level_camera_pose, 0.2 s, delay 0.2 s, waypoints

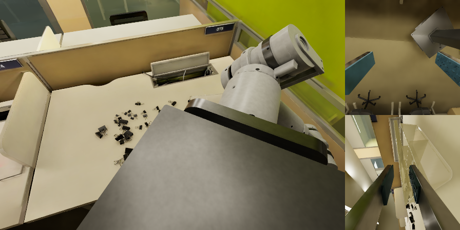R 417 701 486, -59 15 79, 3 99 -17, 23. L -557 399 -243, 5 100 2, 93 -6 36, 94. Base. Head -63 52. Camera 800, -1 80 61, 100 2 0
R604675371441515579503599483023 L361600189505600502593494536094 B500500500 E500500

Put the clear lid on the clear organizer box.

R608674368441515579503599484024 B500500499 E501500
